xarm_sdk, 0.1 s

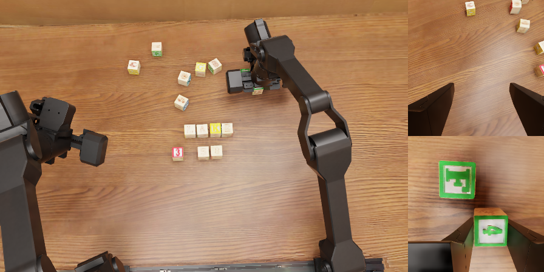R 503 -127 20, 17 1 -99, 8 -100 0, 26. L 308 305 204, 54 -19 -82, -33 -94 0, 59. Camera 18 39 904, 36 -1 -93, -4 -100 -1
right.set_servo_cartesian([503.1, -127.1, 19.5, 179.8, -9.8, 4.6])
right.set_gripper_position(253)
left.set_servo_cartesian([308.1, 305.1, 203.6, 179.7, -34.9, -19.4])
left.set_gripper_position(580)

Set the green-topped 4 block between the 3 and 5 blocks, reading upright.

right.set_servo_cartesian([502.0, -127.2, 38.1, 179.8, -9.8, 4.5])
right.set_gripper_position(187)
left.set_servo_cartesian([308.2, 305.2, 203.6, 179.7, -34.9, -19.3])
left.set_gripper_position(593)
